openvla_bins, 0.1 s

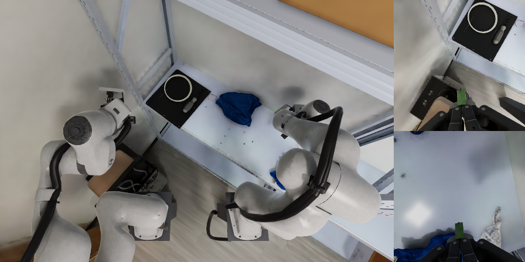R 481 17 1109, -1 33 94, 75 -62 22, 0. L -291 -50 822, -2 -14 99, 100 0 2, 0. Camera 1161, 1 -33 -94

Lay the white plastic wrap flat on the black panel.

148 136 127 128 124 116 0 128 128 128 128 128 128 0
